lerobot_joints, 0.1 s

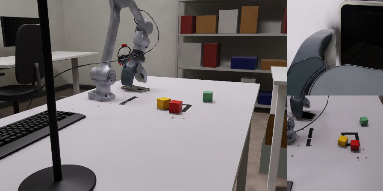R joints 75 109 -63 65 2 7, 43 194 29, -15 -35 -92, 35 85 -38, 94. Camera 650 -1053 304, -38 89 -23, 92 39 -1
{"j1.pos": 74.9, "j2.pos": 109.3, "j3.pos": -62.5, "j4.pos": 65.2, "j5.pos": 2.2, "j6.pos": 7.0, "grip.pos": 92}

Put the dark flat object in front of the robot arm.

{"j1.pos": 74.4, "j2.pos": 109.3, "j3.pos": -61.6, "j4.pos": 64.2, "j5.pos": 2.0, "j6.pos": 6.6, "grip.pos": 93}
